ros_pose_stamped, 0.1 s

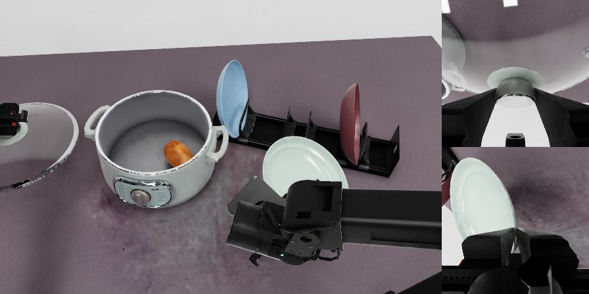R 191 -150 146, 67 -13 -73, -47 69 -55, 4. L 394 381 196, 51 -9 -85, 11 99 -4, 48. Camera -165 -5 753, 65 -5 -76, -7 -100 1
right_pose: {position: {x: 0.1913, y: -0.1496, z: 0.1459}, orientation: {x: -0.340, y: 0.866, z: -0.196, w: 0.309}}
right_gripper: {position: 0.0038}
left_pose: {position: {x: 0.3940, y: 0.3814, z: 0.1962}, orientation: {x: 0.046, y: 0.962, z: -0.035, w: 0.267}}
left_gripper: {position: 0.0480}

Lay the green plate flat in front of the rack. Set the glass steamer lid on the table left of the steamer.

right_pose: {position: {x: 0.1662, y: -0.1598, z: 0.1164}, orientation: {x: -0.320, y: 0.875, z: -0.288, w: 0.221}}
right_gripper: {position: 0.0000}
left_pose: {position: {x: 0.3953, y: 0.4183, z: 0.1697}, orientation: {x: 0.042, y: 0.957, z: -0.017, w: 0.287}}
left_gripper: {position: 0.0037}
